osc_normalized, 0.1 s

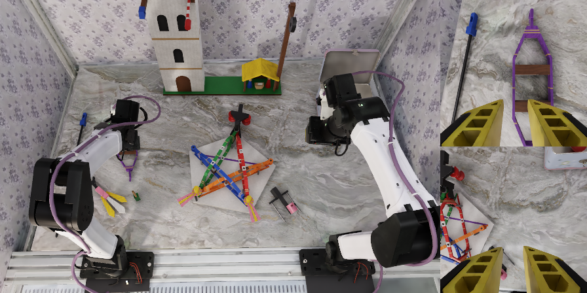R 292 -254 195, 32 9 -94, -4 -99 -11, 22. L 366 333 70, 42 39 -82, 22 -92 -32, 26. Camera -152 2 953, 49 1 -87, -1 -100 -2

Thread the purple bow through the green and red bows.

[-0.007, -0.028, 0.014, -0.023, -0.029, 0.056, 0.54, -0.003, -0.005, -0.002, -0.001, 0.005, -0.001, 0.43]
